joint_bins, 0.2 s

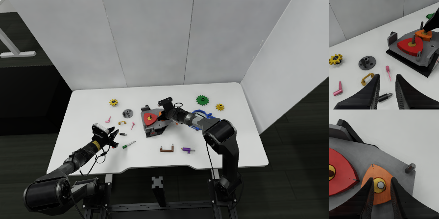R joints 37 113 -67 -28 12 34, 409 -37 92, 57 32 -76, 46 -89 -3, 21. L joints 9 66 -10 60 -40 -28, 271 223 157, 78 -44 -44, -53 -84 -12, 20. Camera -154 -43 970, 56 1 -83, -2 -100 -2

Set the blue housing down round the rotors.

119 118 134 148 135 100 52 128 128 128 128 128 128 52
